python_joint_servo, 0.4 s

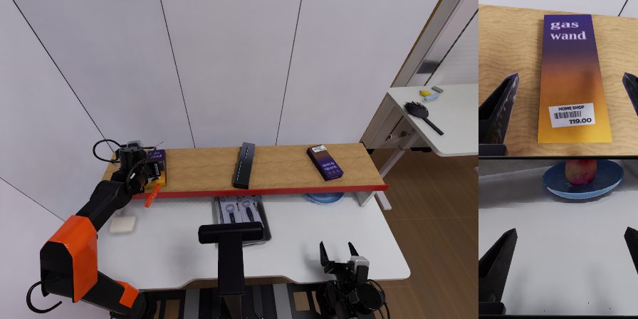R joints -1 2 0 1 -1 8, 128 -337 99, 99 -4 -10, -6 -99 -13, 93. L joints -13 89 -76 18 17 -10, 403 294 230, 82 10 -56, 12 -99 -1, 93. Camera -106 -14 840, 64 -2 -77, -5 -100 -1
right.servo_j([-0.026, 0.034, 0.003, 0.012, -0.018, 0.148])
right.gripper.move(0.093)
left.servo_j([-0.229, 1.546, -1.328, 0.316, 0.292, -0.168])
left.gripper.move(0.093)

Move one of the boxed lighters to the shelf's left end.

left.servo_j([-0.223, 1.653, -1.273, 0.197, 0.295, -0.192])
